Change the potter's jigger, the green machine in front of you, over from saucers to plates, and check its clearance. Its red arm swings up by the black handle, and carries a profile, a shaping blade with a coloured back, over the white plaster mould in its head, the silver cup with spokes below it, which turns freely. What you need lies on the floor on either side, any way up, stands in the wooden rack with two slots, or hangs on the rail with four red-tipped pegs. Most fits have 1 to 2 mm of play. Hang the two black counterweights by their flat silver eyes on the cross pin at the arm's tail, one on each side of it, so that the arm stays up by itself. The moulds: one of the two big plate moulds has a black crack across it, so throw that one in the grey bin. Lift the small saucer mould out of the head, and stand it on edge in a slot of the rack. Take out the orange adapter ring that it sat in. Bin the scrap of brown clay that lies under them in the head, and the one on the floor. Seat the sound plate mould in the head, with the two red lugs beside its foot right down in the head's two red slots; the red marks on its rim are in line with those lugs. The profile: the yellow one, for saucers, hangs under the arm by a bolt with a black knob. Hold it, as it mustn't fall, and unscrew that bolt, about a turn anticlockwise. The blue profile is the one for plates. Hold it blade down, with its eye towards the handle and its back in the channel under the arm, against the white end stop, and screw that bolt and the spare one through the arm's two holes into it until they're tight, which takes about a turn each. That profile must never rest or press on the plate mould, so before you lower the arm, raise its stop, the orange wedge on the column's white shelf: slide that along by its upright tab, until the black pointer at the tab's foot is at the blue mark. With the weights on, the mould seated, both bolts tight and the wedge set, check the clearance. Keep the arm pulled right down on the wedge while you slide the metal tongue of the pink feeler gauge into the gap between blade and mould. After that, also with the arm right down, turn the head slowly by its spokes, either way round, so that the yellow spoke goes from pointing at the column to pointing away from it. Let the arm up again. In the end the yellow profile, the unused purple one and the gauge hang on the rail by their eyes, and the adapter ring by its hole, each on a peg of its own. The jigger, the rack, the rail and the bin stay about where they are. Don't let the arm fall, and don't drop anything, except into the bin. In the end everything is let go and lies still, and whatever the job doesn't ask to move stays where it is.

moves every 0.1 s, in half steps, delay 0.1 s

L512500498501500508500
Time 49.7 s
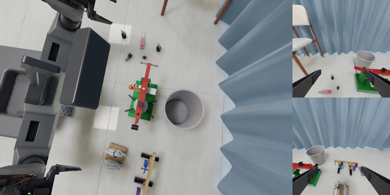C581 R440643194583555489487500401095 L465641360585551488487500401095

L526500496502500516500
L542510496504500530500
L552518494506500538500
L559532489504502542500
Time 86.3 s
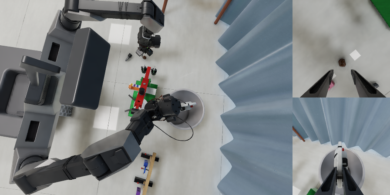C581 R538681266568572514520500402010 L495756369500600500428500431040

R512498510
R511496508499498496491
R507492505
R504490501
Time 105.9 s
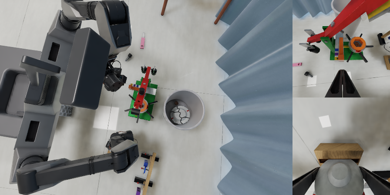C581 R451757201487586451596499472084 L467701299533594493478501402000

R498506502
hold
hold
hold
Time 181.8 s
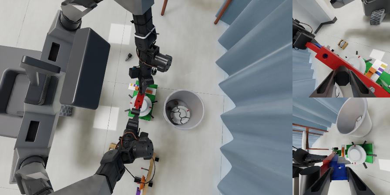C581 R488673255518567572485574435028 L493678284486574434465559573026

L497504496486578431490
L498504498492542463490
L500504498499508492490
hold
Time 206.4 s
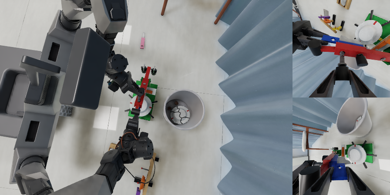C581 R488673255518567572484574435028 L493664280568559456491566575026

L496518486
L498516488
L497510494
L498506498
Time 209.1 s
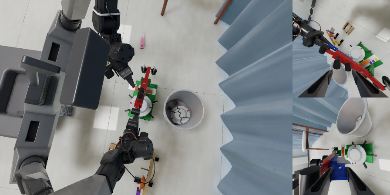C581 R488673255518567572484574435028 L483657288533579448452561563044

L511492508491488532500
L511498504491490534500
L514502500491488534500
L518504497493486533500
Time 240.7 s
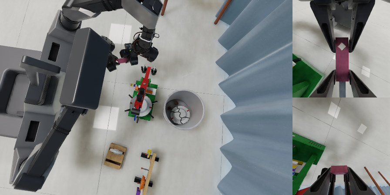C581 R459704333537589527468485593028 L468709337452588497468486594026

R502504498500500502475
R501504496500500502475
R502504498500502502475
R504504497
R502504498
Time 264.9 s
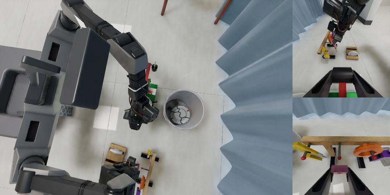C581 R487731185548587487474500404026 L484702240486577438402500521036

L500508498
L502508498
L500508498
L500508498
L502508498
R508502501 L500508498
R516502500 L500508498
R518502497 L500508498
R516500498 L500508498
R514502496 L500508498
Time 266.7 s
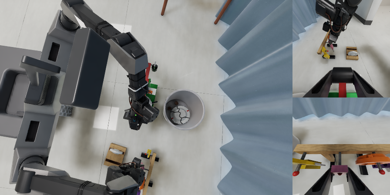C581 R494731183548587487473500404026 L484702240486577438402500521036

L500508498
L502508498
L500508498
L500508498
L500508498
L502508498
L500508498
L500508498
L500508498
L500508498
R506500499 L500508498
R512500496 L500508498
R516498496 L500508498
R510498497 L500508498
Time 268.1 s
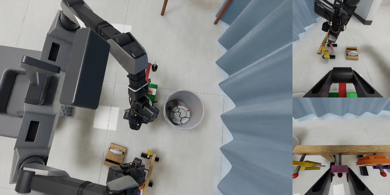C581 R495732183548587487473500404026 L484702240486577438402500521036

R508504497 L500508498
R508510497 L500508498
R504510497 L502508498
R498508498 L502508498
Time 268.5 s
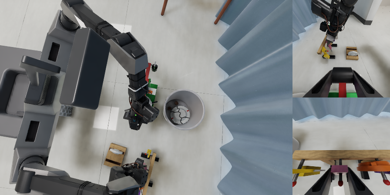C581 R498731182549586487473500404026 L484702240486577438402500521036

R492508499 L500508498
R494506499 L500508498
R494506499 L500508498
R494506499 L500508498
R494506499 L500508498
R496504501 L502508498
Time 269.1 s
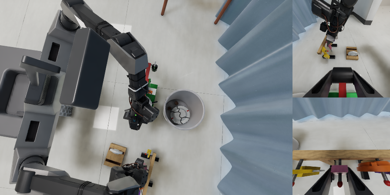C581 R498732182548586487473500404026 L484702240486577438402500521036

L500508498
L500508498
L500508498
L500508498
L500508498
L500508498
R500500500500498500514 L500508498
R500500500500498500514 L500508498
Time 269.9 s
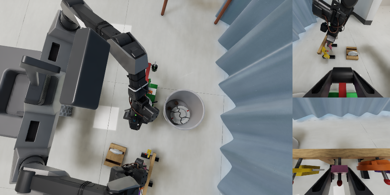C581 R497732182548587487473500404026 L484702240486577438402500521036

R500500500500500500512 L500508498
L500508498
L502508498
L500508498
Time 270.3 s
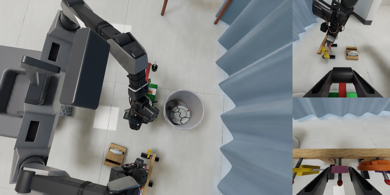C581 R497732182548587487474500404039 L484702240486577438402500521036

L500508498
L500508498
L500508498
R490476503 L500508498
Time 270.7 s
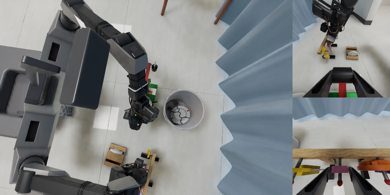C581 R497732182548587487474500404039 L484702240486577438402500521036

R479454509 L502508498
R472436527499500496508 L500508498
R470430541500498490508 L500508498
R460456559503496495500 L500508498
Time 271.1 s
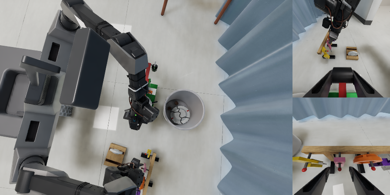C581 R492725185549586487474500404044 L484702240486577438402500521036

R453480562 L500508498
R451490566505498503500 L500508498
R466498546505496503500 L500508498
R464504542503496506500 L500508498
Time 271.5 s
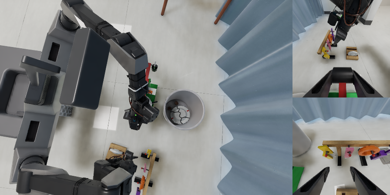C581 R484721195550586489475502403046 L484702240486577438402500521036

R457504549501498508500 L502508498
R445506565502494512500 L502508498
R445508565501494510500 L500508498
R445510565501494510500 L500508498
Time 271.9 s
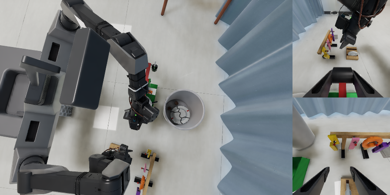C581 R476721204546588489475501403046 L484702240486577438402500521036

R443512563500492512500 L500508498
R447510567500492510500 L500508498
R450508568499490508500 L500508498
R452510570499490508500 L500508498
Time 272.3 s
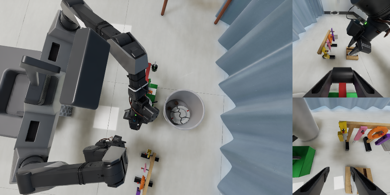C581 R467723215541591489478498402046 L484702240486577438402500521036

R460510573499490504500 L500508498
R470508579498488500500 L500508498
R474508583500490498500 L500508498
R486506583501492494500 L502508498
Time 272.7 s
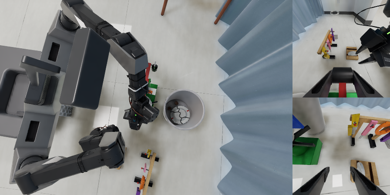C581 R460724228540591489483495402046 L484702240486577438402500521036

R496504583502492490500 L500508498
R503502585504494487500 L500508498
R507504584504496487500 L500508498
R515504583506496487500 L502508498
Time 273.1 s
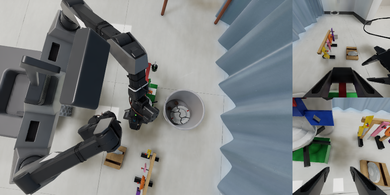C581 R460725243547588491486497401046 L484702240486577438402500521036

R518502580506498485500 L500508498
R517506570504498487500 L500508498
R511512561503496491500 L500508498
R509512547501498494500 L500508498
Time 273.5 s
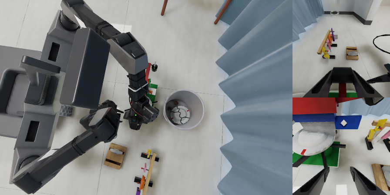C581 R464726257555584494486501401046 L484702240486577438402500521036

R508510537 L500508498
R506506529501498496500 L500508498
R504508524 L500508498
R499512518498496498500 L500508498
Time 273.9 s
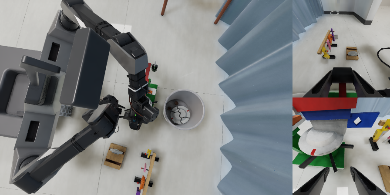C581 R466727263557582494487502401046 L484702240486577438402500521036

R498512516 L500508498
R498512514 L500508498
R498512512498498500500 L500508498
R498512512 L500508498
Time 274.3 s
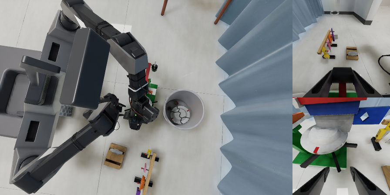C581 R466730265558582494488501401046 L484702240486577438402500521036

R500508510 L500508498
R499502508 L500508498
R499500504 L502508498
R499498504 L500508498
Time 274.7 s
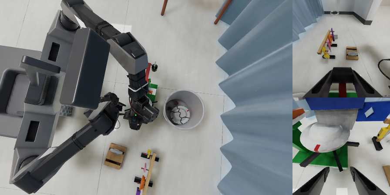C581 R466731266557582494488501401046 L484702240486577438402500521036

L500508498
L502508498
L500508498
L500508498
L500508498
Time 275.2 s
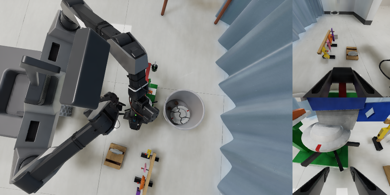C581 R466731267558582494489501401046 L484702240486577438402500521036

L502508498
L500508498
L500508498
L500508498
L500508498
R510512499498500500500 L502508498
R522524499 L500508498
R526532496498502502484 L500508498
R525538490498502502484 L500508498
R512524502500502500485 L500508498
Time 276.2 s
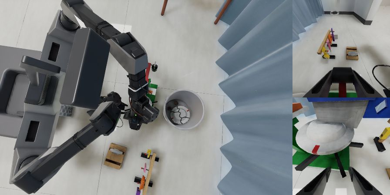C581 R470735267557582493489499401036 L484702240486577438402500521036

R500514512500502500493 L500508498
R495506519 L500508498
R495502523 L502508498
R497500523 L500508498
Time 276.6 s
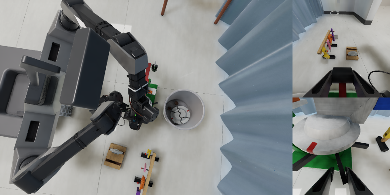C581 R470737269557582493489499401026 L484702240486577438402500521036

R498500525 L500508498
R500500524 L500508498
R500500524 L500508498
R501500522 L500508498
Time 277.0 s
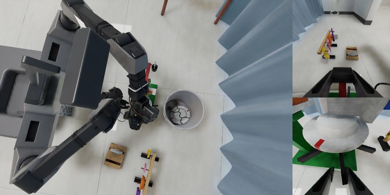C581 R470737274557582493489499401026 L484702240486577438402500521036

R501500522 L500508498
R503500522 L502508498
R506502523 L500508498
R508502523 L500508498
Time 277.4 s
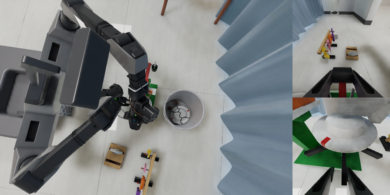C581 R471737278557582493490499401026 L484702240486577438402500521036

R507500521 L500508498
R507500521 L500508498
R509500521 L500508498
R511500521 L500508498
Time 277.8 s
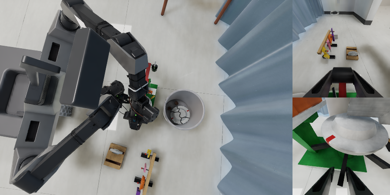C581 R472737282557582493490499401026 L484702240486577438402500521036

R511500519 L500508498
R500486512502502498509 L500508498
R489474506502502498509 L500508498
R479464505502500500522 L500508498
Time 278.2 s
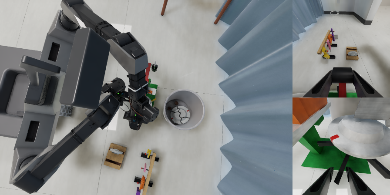C581 R473736285557582492489498401031 L484702240486577438402500521036

R481454505504502499517 L500508498
R490466477504502499509 L500508498
R500484447 L500508498
R502496423 L500508498
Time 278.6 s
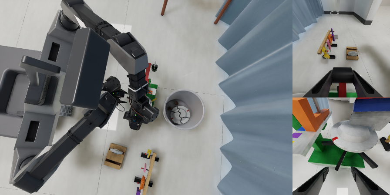C581 R468730282557582494490500401050 L484702240486577438402500521036

R504500419 L500508498
R503498429 L500508498
R505496453 L500508498
R504496461 L500508498
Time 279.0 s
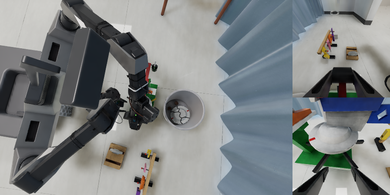C581 R468731270557582493489499401050 L484702240486577438402500521036

R503496465 L502508498
R503498463 L500508498
R503498469 L500508498
R507502483 L500508498
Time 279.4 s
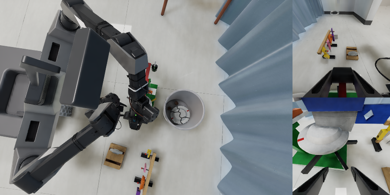C581 R467731264557582493489499401050 L484702240486577438402500521036

R511508492 L500508498
R512512496 L500508498
R512514496 L500508498
R509516495498500500500 L502508498
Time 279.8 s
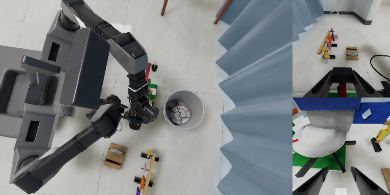C581 R469732263557582493489500401050 L484702240486577438402500521036

R505514495 L500508498
R503508495 L500508498
R501504496 L500508498
R501502496 L500508498
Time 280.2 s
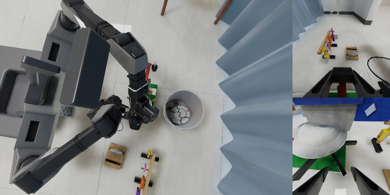C581 R470733263557581492489499401050 L484702240486577438402500521036

R501502496 L500508498
R501502496 L502508498
L500508498
L500508498
L500508498
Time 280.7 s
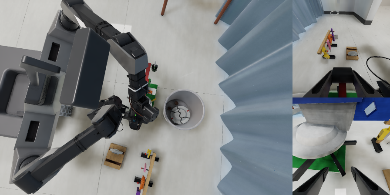C581 R470734262557582492489499401050 L484702240486577438402500521036

L500508498
L500508498
L500508498
L502508498
L500508498
R510514500500500500484 L500508498
R518526499500500500484 L500508498
R509522505500502500485 L500508498
R496514513500500500493 L500508498
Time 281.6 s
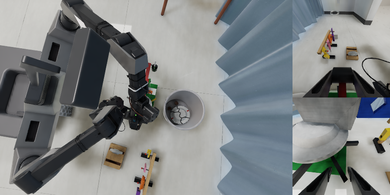C581 R473736263558581493489499401034 L484702240486577438402500521036

R489506522 L502508498
R487502524 L500508498
R488500526 L500508498
R490500526 L500508498
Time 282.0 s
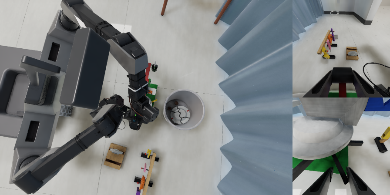C581 R472737265557582493489499401029 L484702240486577438402500521036

R492500526 L500508498
R492500526 L502508498
R494500525 L500508498
R494500527 L500508498
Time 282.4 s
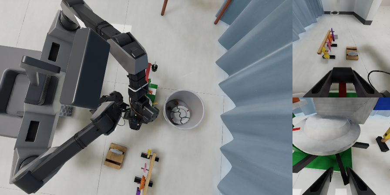C581 R471737269557582493489499401029 L484702240486577438402500521036

R496500525 L502508498
R496500525 L500508498
R498500525 L500508498
R498500527 L500508498
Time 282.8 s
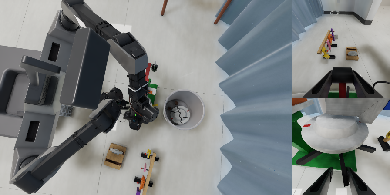C581 R471737273557582493489499401029 L484702240486577438402500521036

R498500527 L500508498
R500500524 L500508498
R500500524 L500508498
R502498524 L500508498
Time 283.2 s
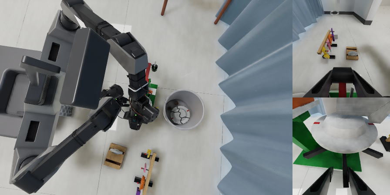C581 R471737277557582493490499401029 L484702240486577438402500521036

R504498526 L500508498
R504500526 L500508498
R506500523 L500508498
R503500522 L502508498
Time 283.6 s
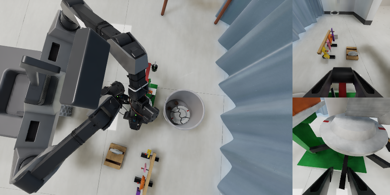C581 R473737281557582493490499401029 L484702240486577438402500521036

R494486515500502500510 L500508498
R485472510502502500510 L500508498
R477460510502500500522 L500508498
R477452510502500498517 L500508498
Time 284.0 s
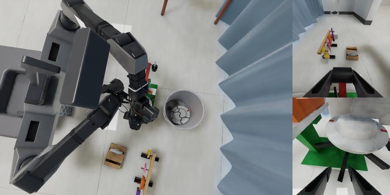C581 R471735283557582493489499401042 L484702240486577438402500521036

R487468482502500498509 L500508498
R499484452 L500508498
R503496429 L500508498
R506498430 L500508498
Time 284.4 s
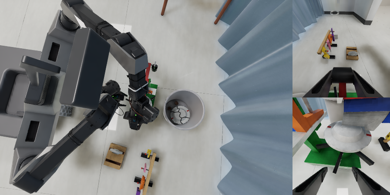C581 R468731278558582494489500401055 L484702240486577438402500521036

R504496445 L500508498
R504496459 L500508498
R503496469 L500508498
R502496475 L500508498
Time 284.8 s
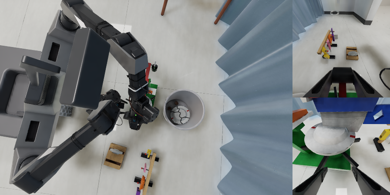C581 R469731268557582493489499401055 L484702240486577438402500521036

R503496477 L500508498
R501496482 L500508498
R501496482 L500508498
R502496484 L502508498
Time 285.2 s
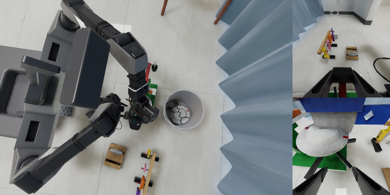C581 R468731264557582493488499401055 L484702240486577438402500521036

R504496483 L500508498
R504498485 L500508498
R503498491 L500508498
R501496496 L500508498
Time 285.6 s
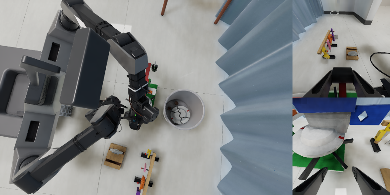C581 R469731262557582493488499401055 L484702240486577438402500521036

R502496500 L502508498
R502496500 L500508498
R502496502 L500508498
R502496502 L502508498
L500508498
L500508498
